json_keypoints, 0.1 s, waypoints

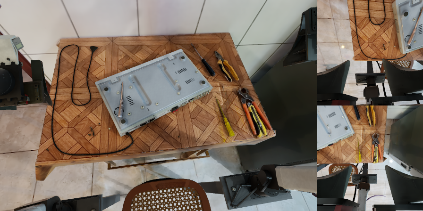R 274 -353 313, 50 -1 -87, -1 -100 1, 87. L 282 340 196, 40 1 -92, 4 -100 1, 86. Camera 46 58 589, 44 -12 -89, -13 -99 7
{"right": {"points": [213.8, -351.3, 417.3, 274.3, -299.3, 312.9, 273.6, -406.3, 314.0]}, "left": {"points": [234.5, 339.6, 306.0, 284.5, 287.6, 196.5, 280.4, 393.2, 195.5]}}

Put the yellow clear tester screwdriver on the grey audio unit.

{"right": {"points": [213.8, -351.3, 417.3, 274.4, -299.2, 313.0, 273.7, -406.2, 314.1]}, "left": {"points": [221.7, 358.1, 334.8, 277.8, 304.7, 228.7, 278.1, 411.7, 228.9]}}
